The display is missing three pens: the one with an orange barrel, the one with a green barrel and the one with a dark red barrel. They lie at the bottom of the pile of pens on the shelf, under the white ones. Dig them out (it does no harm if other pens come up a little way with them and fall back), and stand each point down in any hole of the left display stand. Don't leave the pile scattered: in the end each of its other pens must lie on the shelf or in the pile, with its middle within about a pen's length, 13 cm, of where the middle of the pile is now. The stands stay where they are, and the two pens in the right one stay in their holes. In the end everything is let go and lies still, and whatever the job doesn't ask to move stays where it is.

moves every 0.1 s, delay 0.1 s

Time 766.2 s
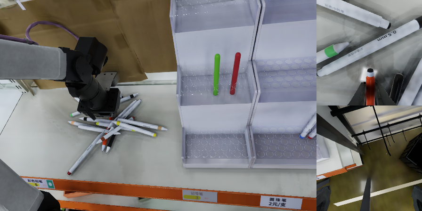C554 R602563267514590541592503462090 L438635343502599516599500488009

L502490520511500499493
L502486521515500498493
L502481522519500498493
L502477523522500498493
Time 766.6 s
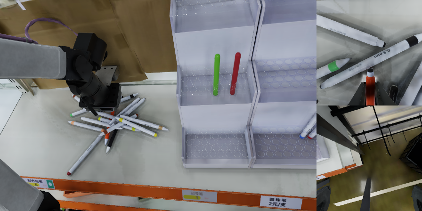C554 R602563267514590541592503462090 L439633348504597524599499488009

L502475526524500498493
L502474528524500498493
L502474530525500498493
L503472530526500498493
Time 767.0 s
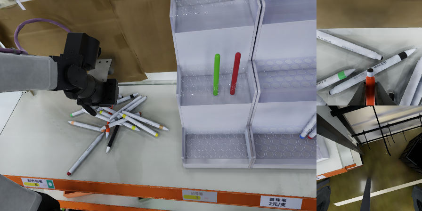C554 R602563267514590541592503462090 L439628352506591542599499489009

L503471528528500498493
L502467524530501497493
L503464522532501497493
L503454518533505495493
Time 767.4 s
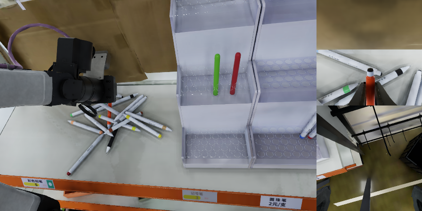C554 R602563267514590541592503462090 L439623356508579560599498489009

L504445515532508494493
L506433510531513491493
L508426506528517490493
L517425496525520490493
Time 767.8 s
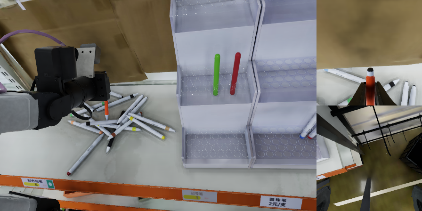C554 R602563267514590541592503462090 L439611357516560578598495483009

L527428486522522491493
L538434477518522492493
L542441471514520493493
L544445469512519493493
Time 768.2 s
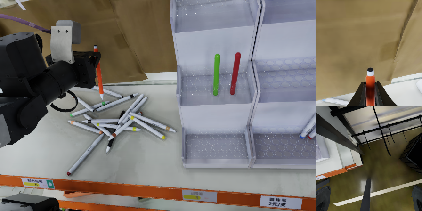C554 R602563267514590541592503462090 L444588354535538586594492466009

L543442469512518493493
L541436471512516492493
L540433472513515492493
L541435471513514491493
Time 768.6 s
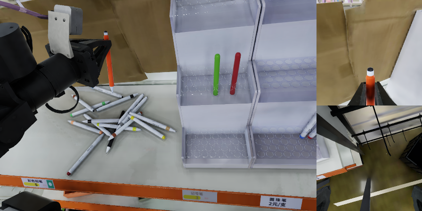C554 R602563267514590541592503462090 L458571344553525581585492448009

L541439471513514491493
L540454477512512491493
L539466483512510491493
L539474488513509491493
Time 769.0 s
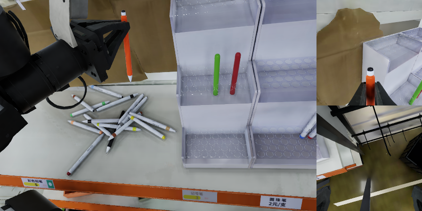C554 R602563267514590541592503462090 L473557334568513572573492432009

L528477494512505491493
L528484495512505491493
L530487495513505490493
L535489493514506490493
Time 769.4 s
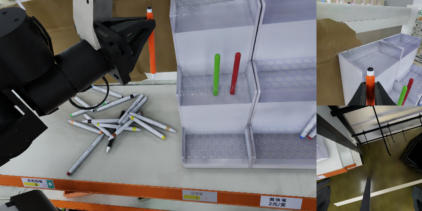C554 R602563267514590541592503462090 L484556331575505566566494425009

L527488495513505491493
L520484496513504490493
L516481496513503490493
L516485495512503491493
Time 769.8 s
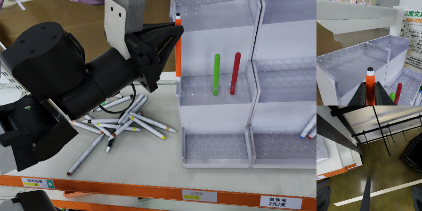C554 R602563267514590541592503462090 L494558329580498560560495420009

L514488495511503493493
L510488496510502493493
L506487497509501494493
L503490497507500495493
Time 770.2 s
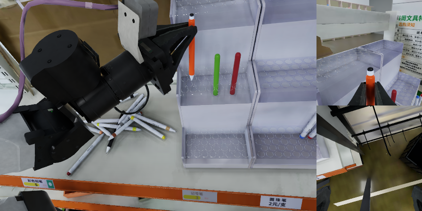C554 R602563267514590541592503462090 L499559328582492557557497418009

L500494498506500496493
L500498499505499497493
L500502499505500498493
L500500499505500498493
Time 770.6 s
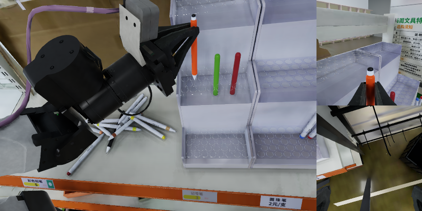C554 R602563267514590541592503462090 L499559328582490556556497417009

L500496499505500498493
L500493499505499497493
L500492499505499497493
L500493499505500498493
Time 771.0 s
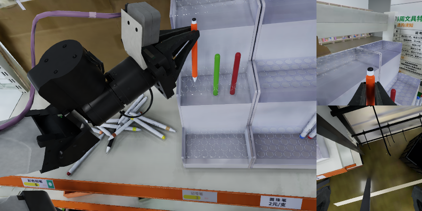C554 R602563267514590541592503462090 L499560328582489556556497417009

L500494499504500498493
L500495499503500498493
L500497500
hold
